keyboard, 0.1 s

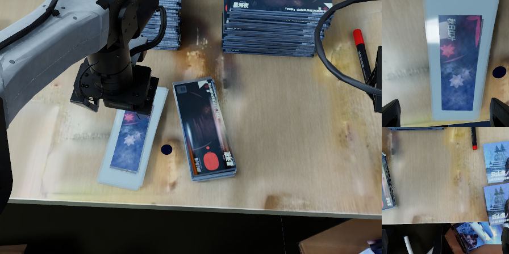R 276 395 261, 2 88 47, 100 -1 -4, 98. L -89 618 351, -1 100 1, 99 1 -16, 76. Camera 714, 4 89 46, 100 -5 0

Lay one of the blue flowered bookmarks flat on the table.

L> d2 f4 w1 x1
